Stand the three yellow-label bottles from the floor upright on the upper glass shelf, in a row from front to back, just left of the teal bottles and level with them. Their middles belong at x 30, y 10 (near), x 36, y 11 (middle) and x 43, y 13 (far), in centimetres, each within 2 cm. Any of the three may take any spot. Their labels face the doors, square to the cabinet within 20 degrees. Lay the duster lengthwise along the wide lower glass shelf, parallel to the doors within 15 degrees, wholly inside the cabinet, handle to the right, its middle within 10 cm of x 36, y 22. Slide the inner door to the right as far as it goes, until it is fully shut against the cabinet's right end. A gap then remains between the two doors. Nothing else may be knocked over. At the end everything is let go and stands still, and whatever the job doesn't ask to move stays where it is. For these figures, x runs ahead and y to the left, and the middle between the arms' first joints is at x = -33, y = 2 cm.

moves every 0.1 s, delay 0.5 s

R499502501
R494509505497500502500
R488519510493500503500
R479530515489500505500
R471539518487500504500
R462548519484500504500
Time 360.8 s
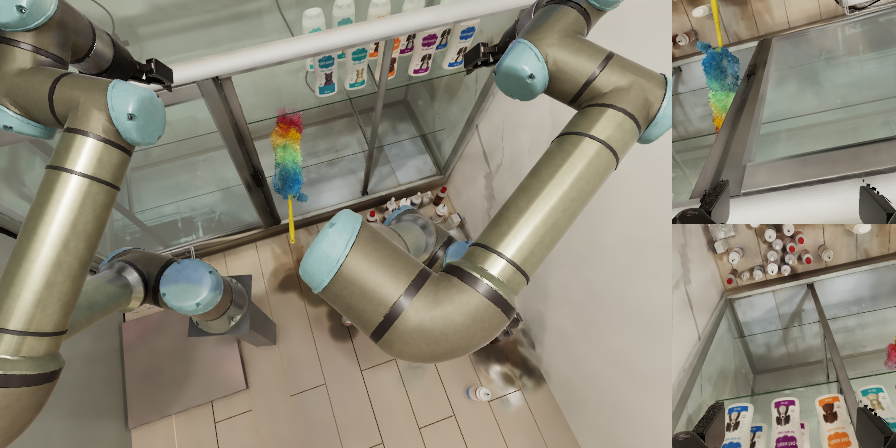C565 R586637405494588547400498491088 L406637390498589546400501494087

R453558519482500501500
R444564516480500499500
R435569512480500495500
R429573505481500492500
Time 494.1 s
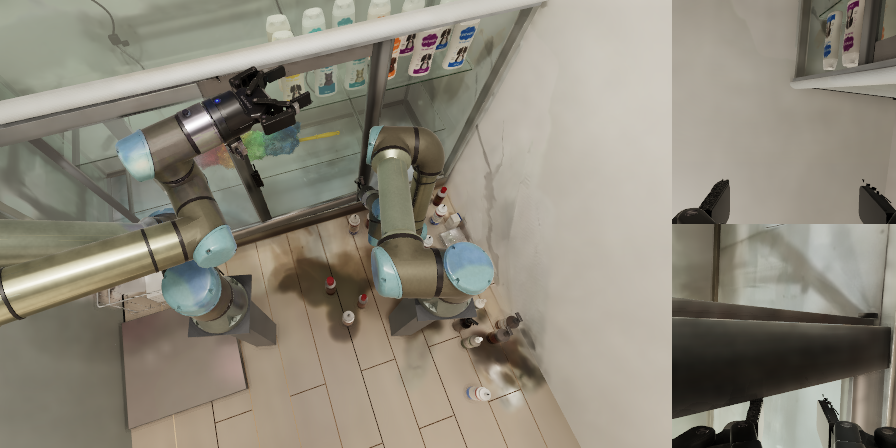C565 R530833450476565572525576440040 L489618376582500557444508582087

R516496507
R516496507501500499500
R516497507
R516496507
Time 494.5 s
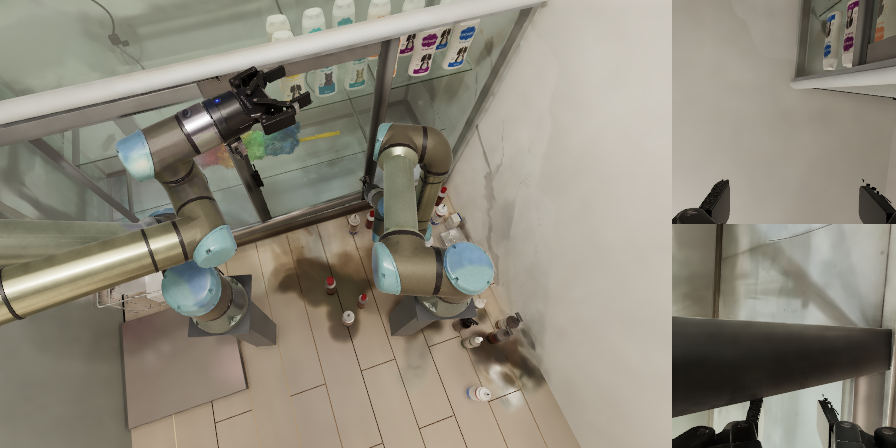C565 R536832452477565573526576440040 L489618376582500557444508582087

R516497507501500499500
R516496507
R516497507
R516497507501500499500
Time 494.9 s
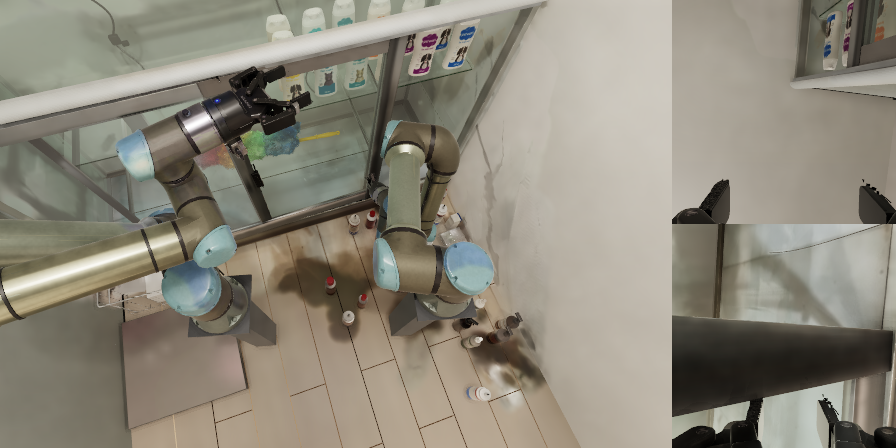C565 R542832454478565573527576441040 L489618376582500557444508582087

R517496507
R517496507
R517496507500500499500
R516497506
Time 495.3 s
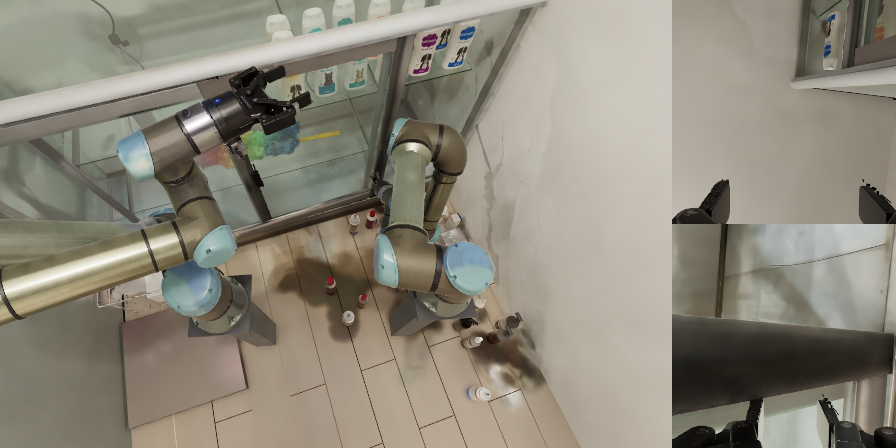C565 R547831456478565573528576441040 L489618376582500557444508582087

R515497506
R516497507501500499500
R516497507
R516497507
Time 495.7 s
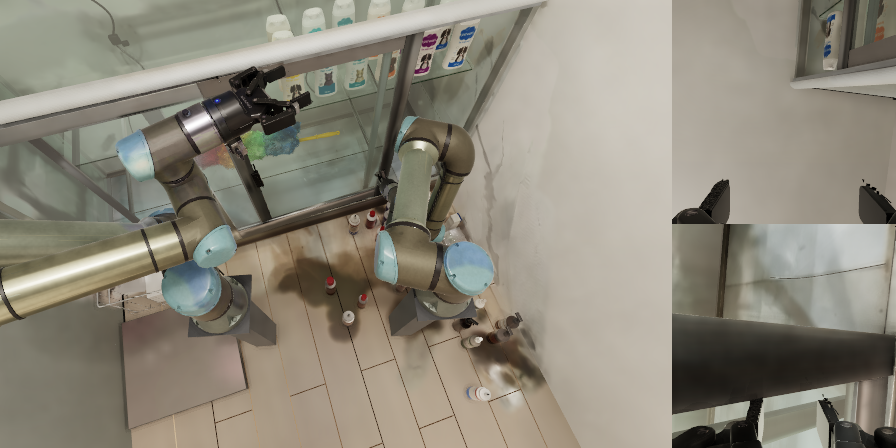C565 R554830458479565573528576441040 L489618376582500557444508582087

R517496507501500499500
R517496507
R517497507
R516497507501500499500
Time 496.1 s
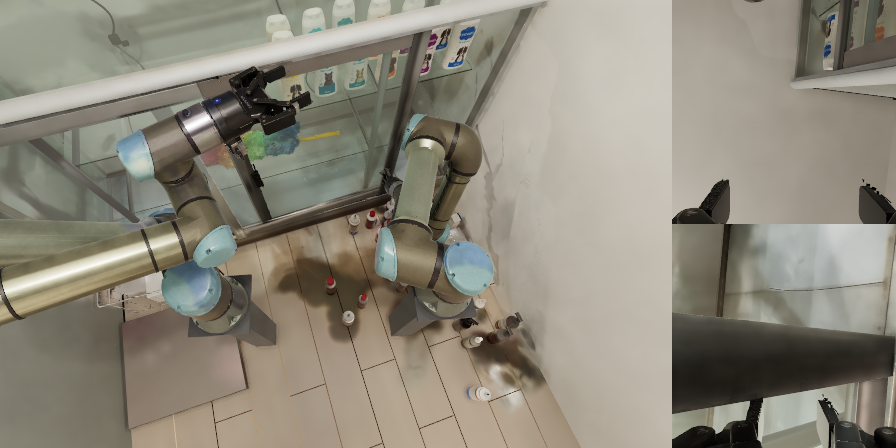C565 R559830460480565573529576442040 L489618376582500557444508582087

R516497507
R516497507
R517497507501500499500
R517496507
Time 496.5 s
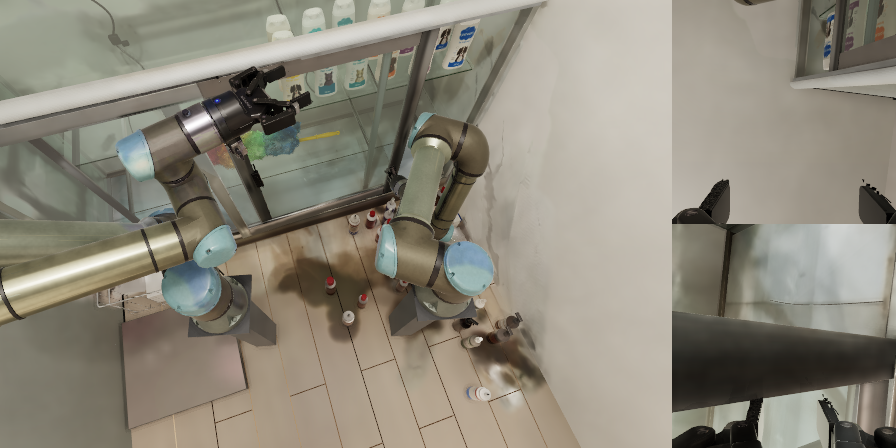C565 R564829461480565574530576442040 L489618376582500557444508582087

R517496507
R516497507500500499500
R516497507
R516497507501500498500
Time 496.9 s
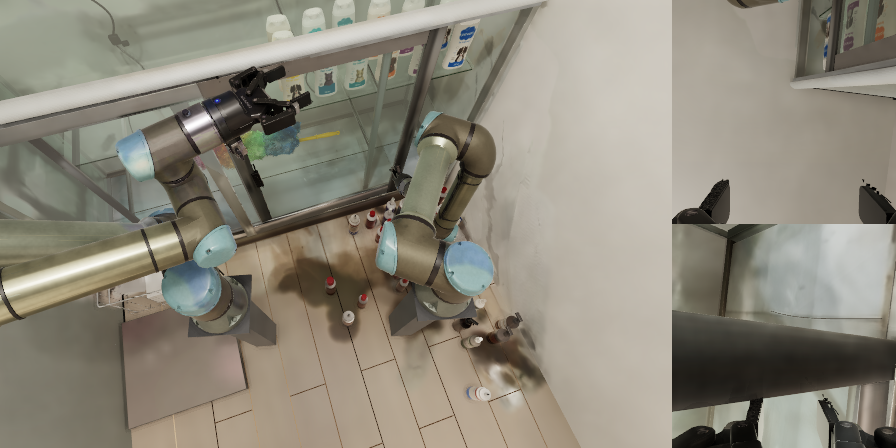C565 R570829463481564574531576442040 L489618376582500557444508582087

R517496507
R517496507
R516496506
R516497507
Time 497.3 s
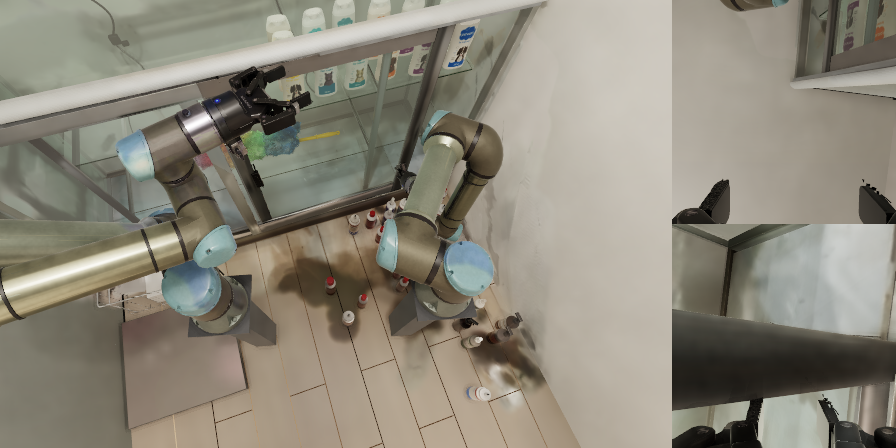C565 R575828465482564574531575442040 L489618376582500557444508582087

R517497507501500499500
R517497507
R516496507501500498500
R516497507
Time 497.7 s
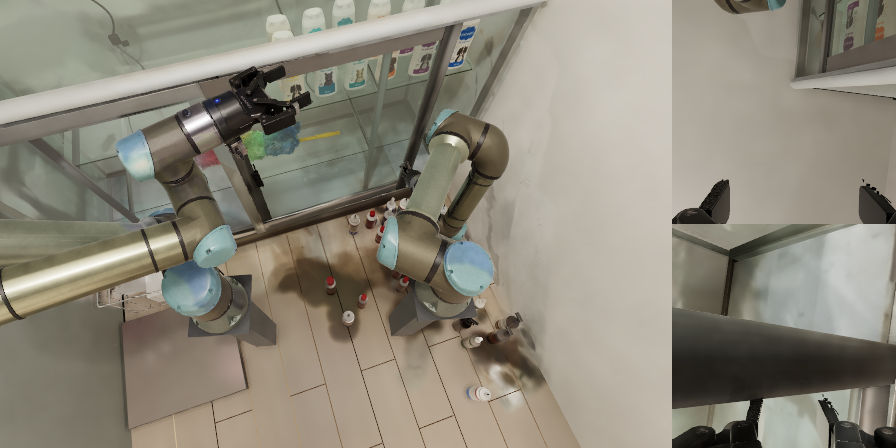C565 R581828467482564575532575443040 L489618376582500557444508582087

R516497507
R517497507
R517496507501500499500
R517496507
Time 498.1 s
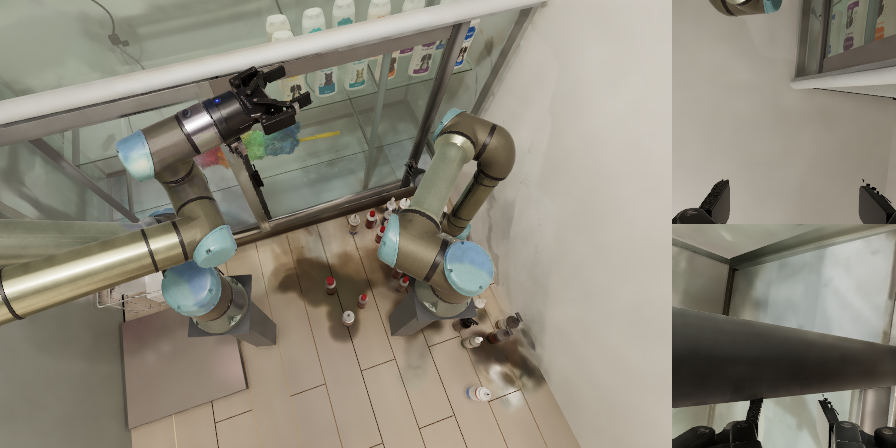C565 R587827469483564575533575443040 L489618376582500557444508582087

R517496507
R516496507500500499500
R516496506
R517496507501500498500
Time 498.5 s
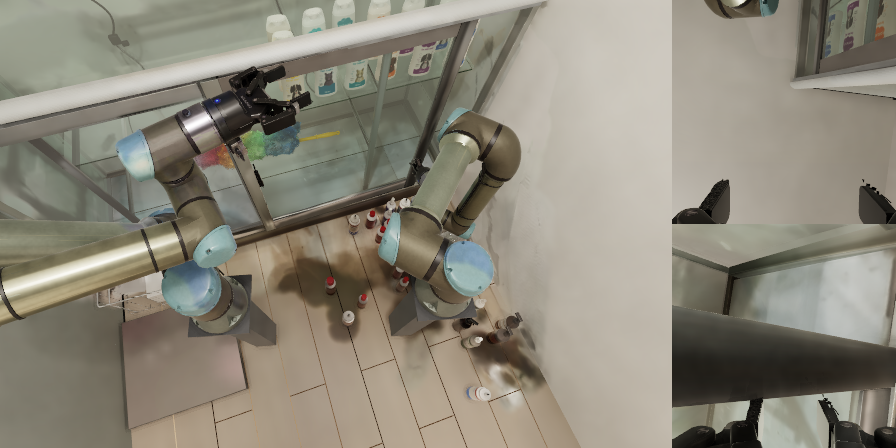C565 R592827470484564575534575443040 L489618376582500557444508582087

R517496507
R517497507
R515497506
R516497507501499499500
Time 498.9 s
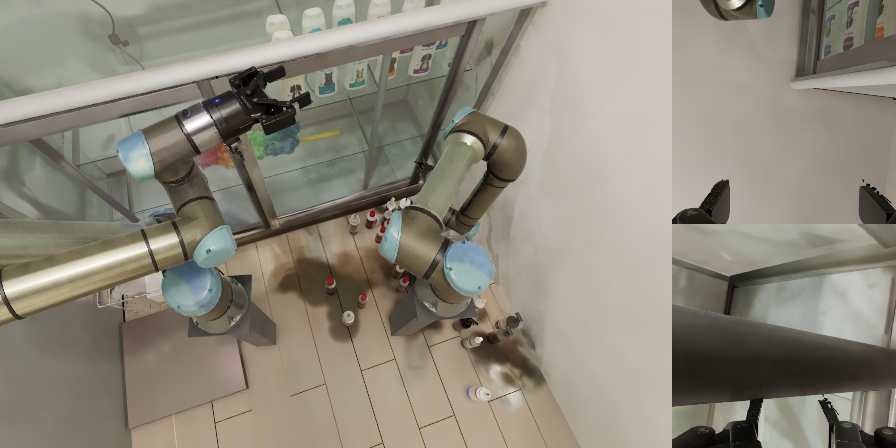C565 R599826473485564575535575443040 L489618376582500557444508582087

R517496507
R517496507
R516496507500500499500
R517496507
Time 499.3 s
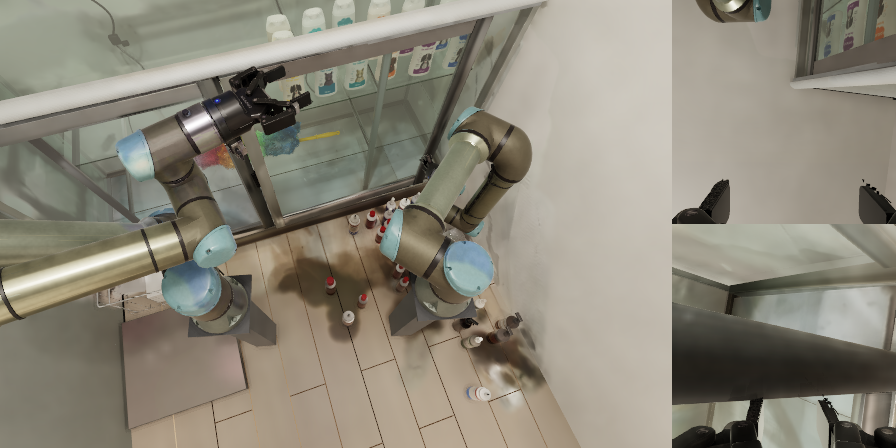C565 R604825474485564576535575444040 L489618376582500557444508582087

R517496507501500498500
R517496507
R516496507
R515497506
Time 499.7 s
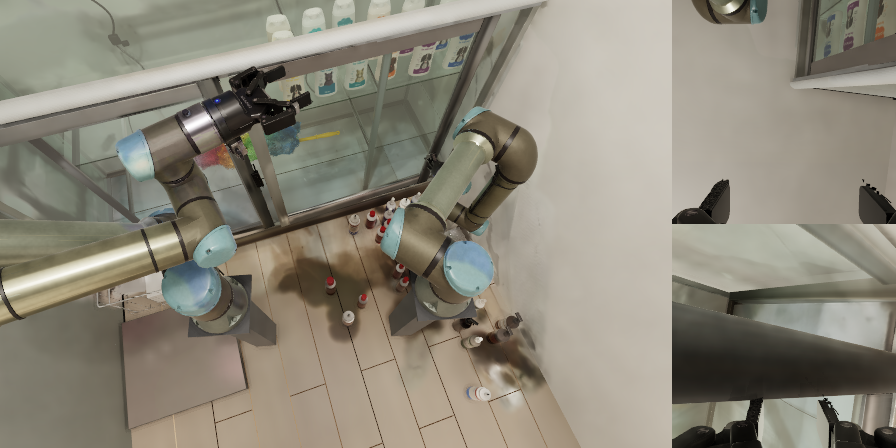C565 R609825476485564576536575444040 L489618376582500557444508582087

R516497506501500499500
R517496507
R517496507
R514497506500500499500
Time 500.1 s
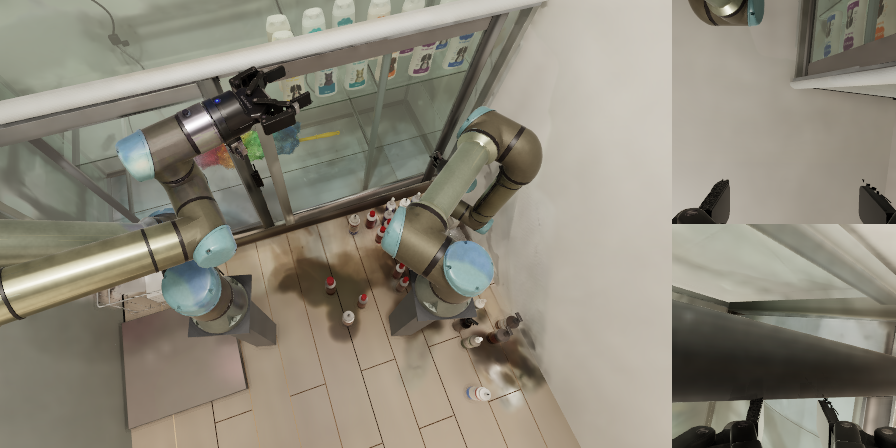C565 R616824478487564576537574445040 L489618376582500557444508582087

R513497506
R514497506
R514497506
R512496505501500499500
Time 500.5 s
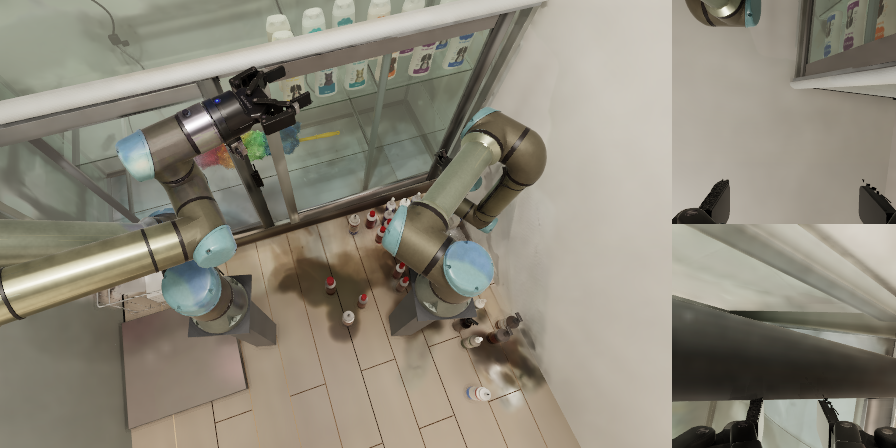C565 R622824480487563576538574445040 L489618376582500557444508582087

R510496505
R508497504
R507497504
R505497503
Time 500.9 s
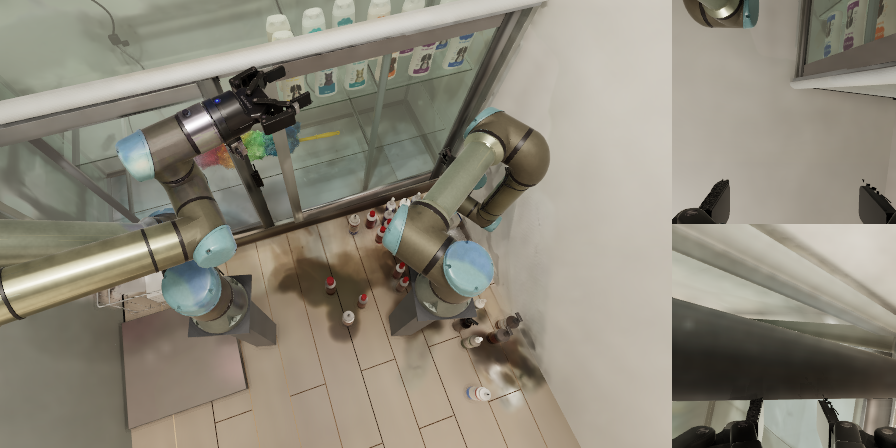C565 R626823481488564576538574444040 L489618376582500557444508582087

R504497503
R504497503
R504498503
R503497503
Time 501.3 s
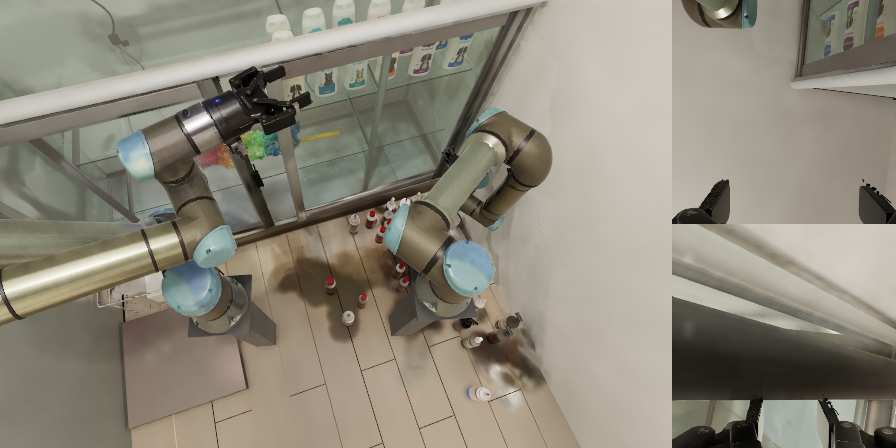C565 R629823483488563577539574445040 L489618376582500557444508582087

R503497503
R503497502
R503494499
R502490495
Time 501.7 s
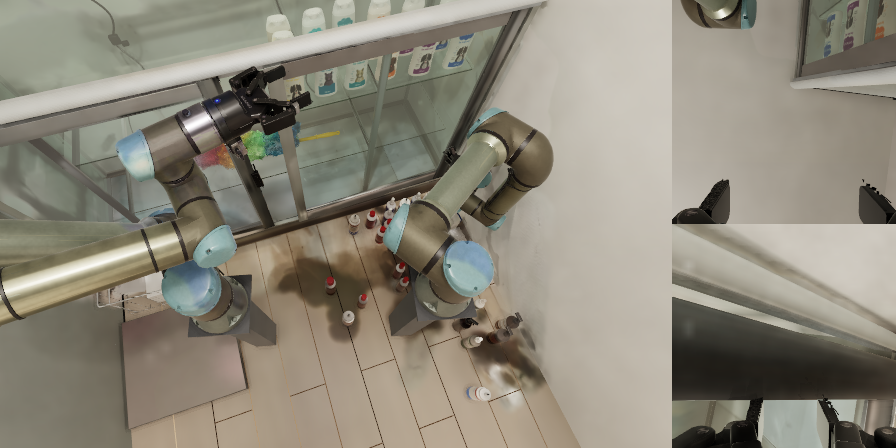C565 R630823483488563576539574445040 L489618376582500557444508582087

R502486491
R499488490
R499488490
R499488490
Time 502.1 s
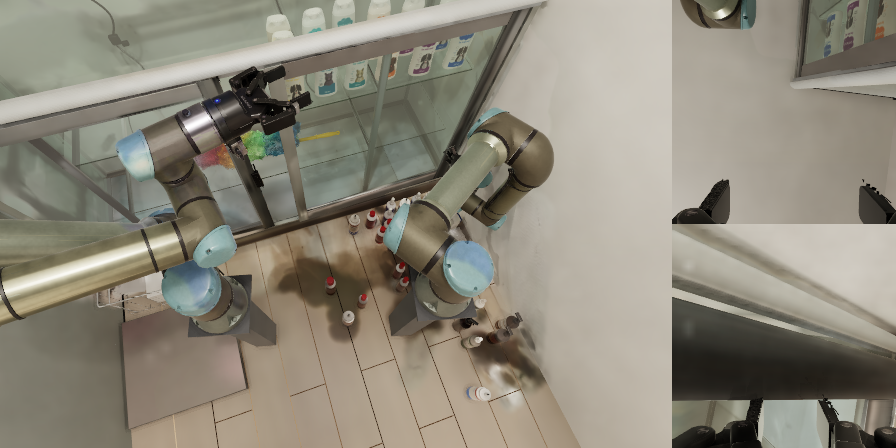C565 R631823483488563576539574445040 L489618376582500557444508582087

R499488490500500499540
R499488490500500500540
R499492494500500500540
R500496497500500500535
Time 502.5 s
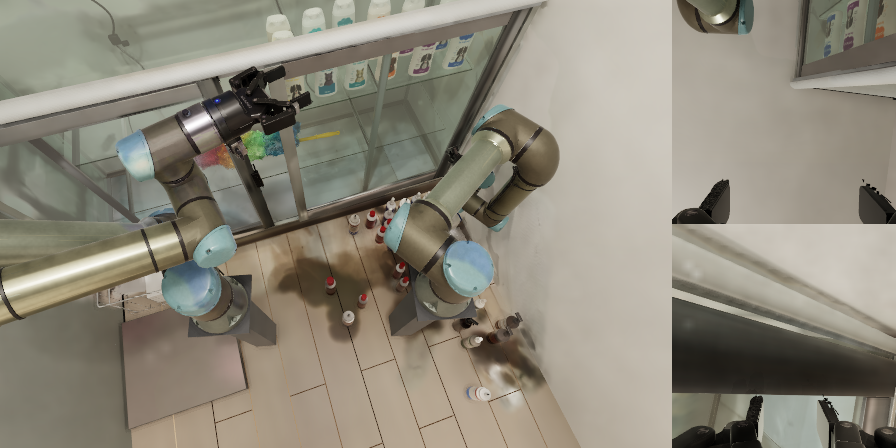C565 R631819480488563577539574445040 L489618376582500557444508582087

R500499500500499500522
R500500500500500500510
hold
hold
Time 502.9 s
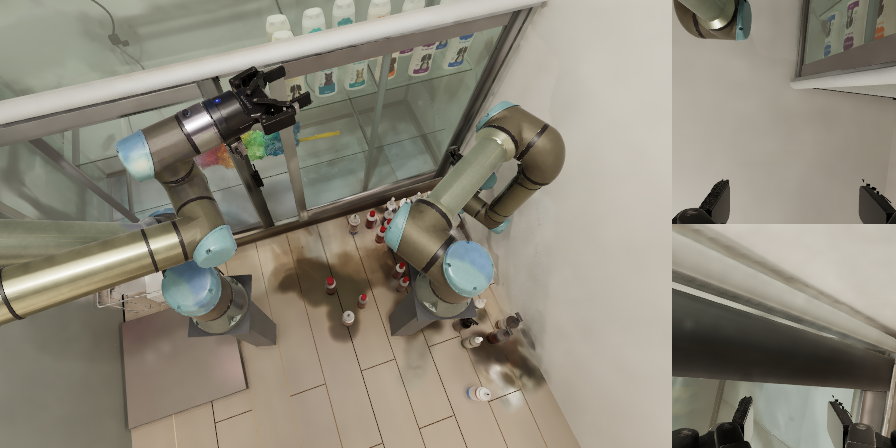C565 R631815477489563577539574445060 L489618376582500557444508582087

R498501500
R498501500
hold
hold
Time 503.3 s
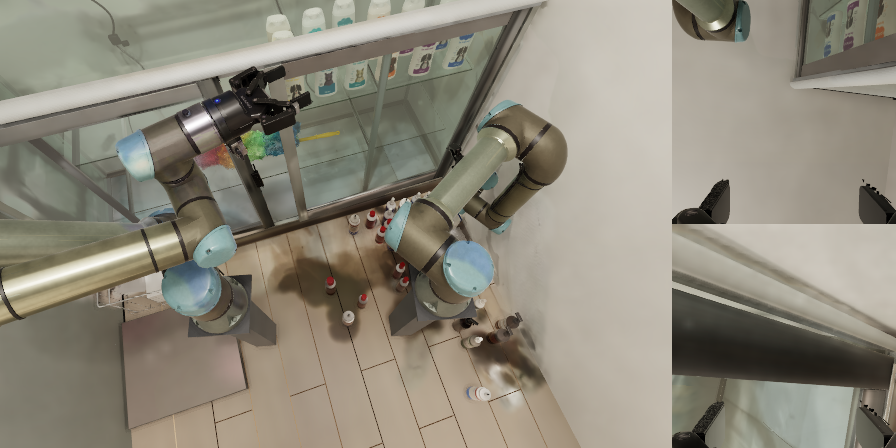C565 R631814476488563577539574445088 L489618376582500557444508582087

hold
R497500490
R490498466
R482492438
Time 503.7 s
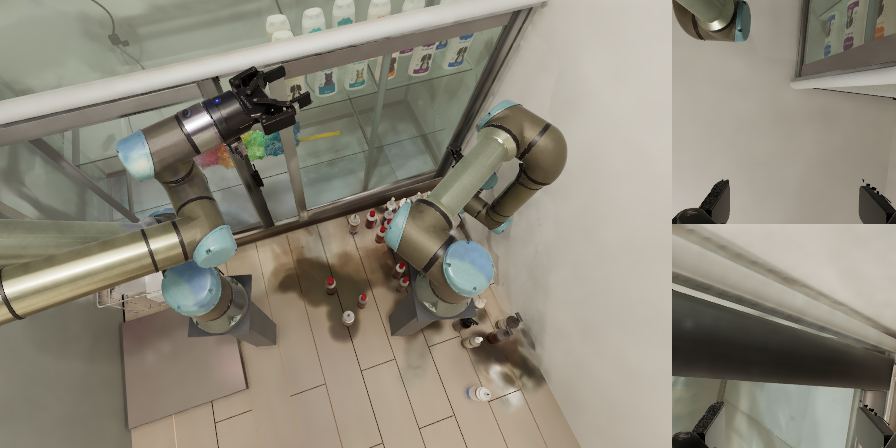C565 R631814476489563577539574445088 L489618376582500557444508582087

R475482424
R474474431
R481477453
R492487479
R500495495
R502498500
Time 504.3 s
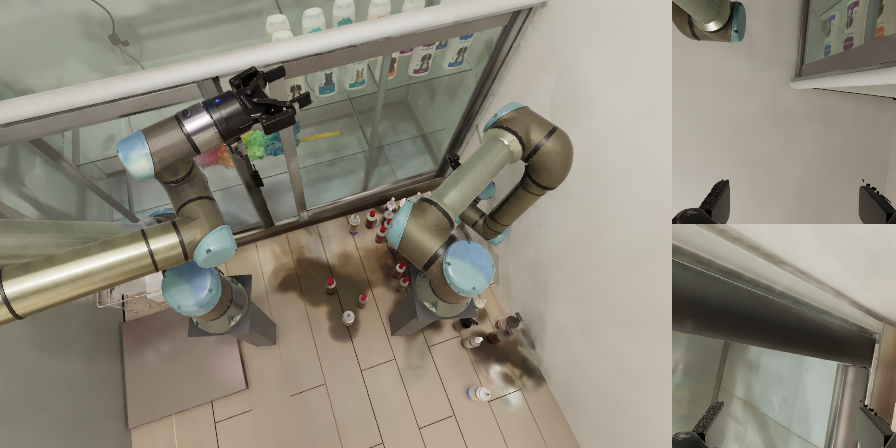C565 R626813462488563576539574445088 L489618376582500557444508582087

R502499500
R502499501
R502499501
R502499501
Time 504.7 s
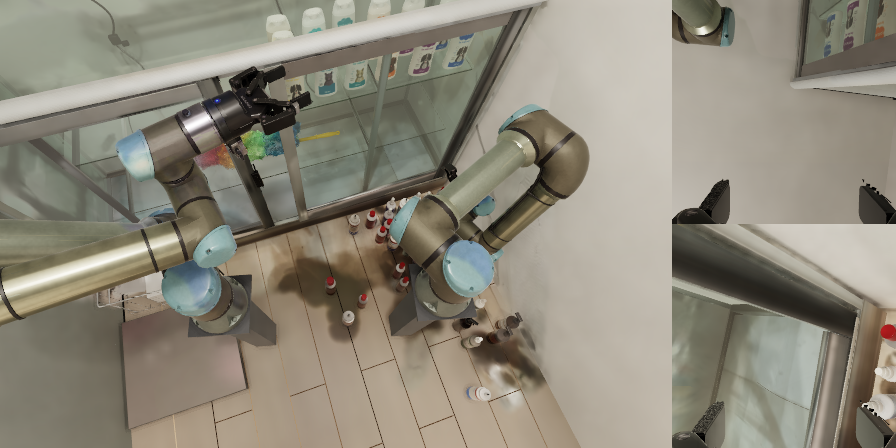C565 R620807446488563577539574445088 L489618376582500557444508582087

hold
hold
hold
hold
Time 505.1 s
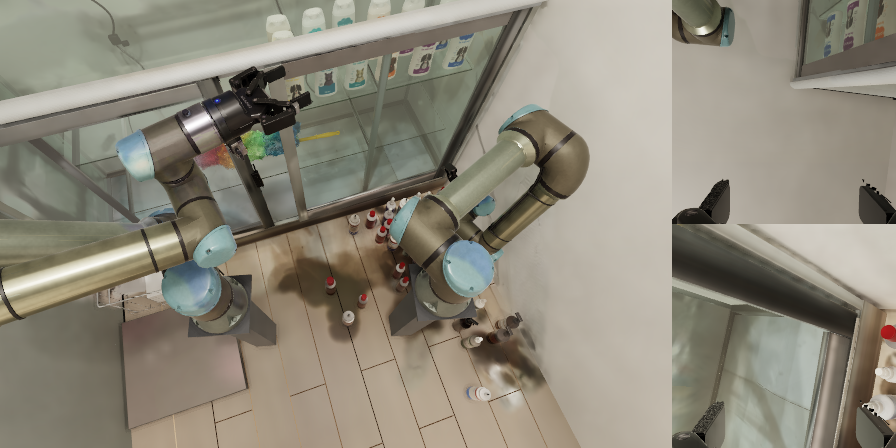C565 R620807446488563577539574445088 L489618376582500557444508582087

hold
hold
hold
hold
